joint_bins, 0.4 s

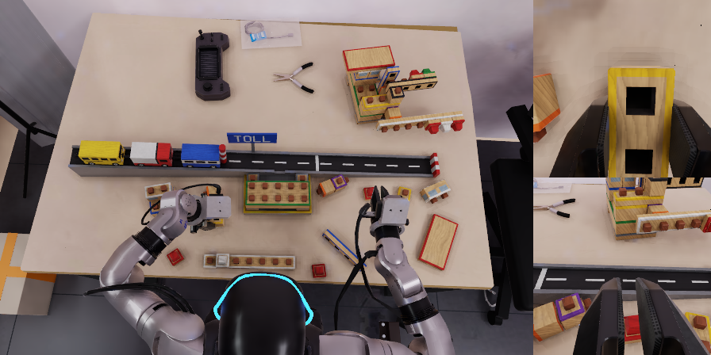R joints -3 -68 -3 -26 75 18 -24, 340 -244 144, 96 3 -27, 3 -100 -1, 11. L joints -55 61 -46 -4 -9 39 -66, 280 142 25, 5 -34 -94, -99 -11 -1, 31. Camera 49 -6 985, 34 2 -94, 6 -100 0

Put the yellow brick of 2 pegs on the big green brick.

146 117 106 131 159 135 174 254 150 149 170 87 97 128 143 0
